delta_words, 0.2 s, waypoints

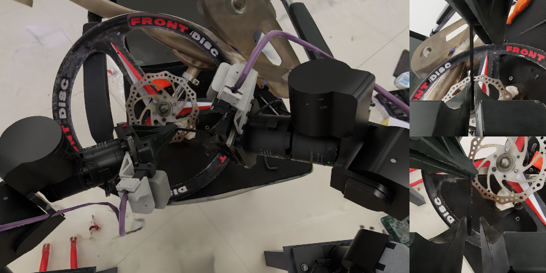R 26 371 171, -83 45 32, 35 -3 94, 16. L -39 371 185, 89 14 42, 17 77 -61, 3. Camera 1044, 4 90 42, 100 -5 0

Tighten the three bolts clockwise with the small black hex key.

R left 4 up 1 near 2 tipnear 1 ccw 1 tipleft 1 open 1 L tipright 1 close 3
